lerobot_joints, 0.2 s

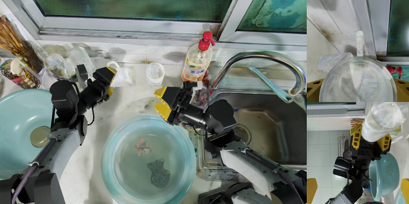R joints 5 81 24 55 -42 90, 348 -85 206, 68 74 -1, -2 0 -100, 93. L joints -10 112 64 31 44 -71, 489 32 165, 57 -79 -22, 2 -25 97, 64. Camera 140 0 754, 35 -12 -93, -29 -96 1
{"right_j1.pos": 5.1, "right_j2.pos": 81.0, "right_j3.pos": 24.1, "right_j4.pos": 55.1, "right_j5.pos": -42.1, "right_j6.pos": 89.6, "right_grip.pos": 99, "left_j1.pos": -9.9, "left_j2.pos": 112.3, "left_j3.pos": 64.2, "left_j4.pos": 31.2, "left_j5.pos": 43.7, "left_j6.pos": -70.8, "left_grip.pos": 68}

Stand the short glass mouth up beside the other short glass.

{"right_j1.pos": 5.1, "right_j2.pos": 81.0, "right_j3.pos": 24.1, "right_j4.pos": 55.1, "right_j5.pos": -42.1, "right_j6.pos": 89.6, "right_grip.pos": 100, "left_j1.pos": -8.2, "left_j2.pos": 107.9, "left_j3.pos": 55.7, "left_j4.pos": 48.3, "left_j5.pos": 58.7, "left_j6.pos": -87.3, "left_grip.pos": 24}
